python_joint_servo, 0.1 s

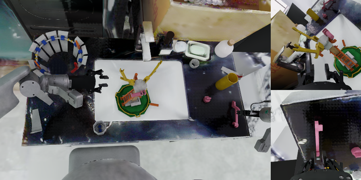R joints 15 113 -52 -90 -84 -41 -18, 291 -599 69, 25 -3 -97, 7 100 -1, 18. L joints -58 54 81 -96 -21 -26 -28, 412 9 133, 15 -94 -29, -74 9 -67, 25. Camera 138 10 881, 30 -15 -94, -5 -99 15
right.servo_j([0.255, 1.968, -0.899, -1.573, -1.465, -0.709, -0.309])
right.gripper.move(0.018)
left.servo_j([-1.019, 0.935, 1.414, -1.679, -0.368, -0.457, -0.481])
left.gripper.move(0.025)

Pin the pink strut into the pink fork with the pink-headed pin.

right.gripper.move(0.017)
left.servo_j([-0.849, 0.920, 1.437, -1.701, -0.371, -0.542, -0.282])
left.gripper.move(0.026)
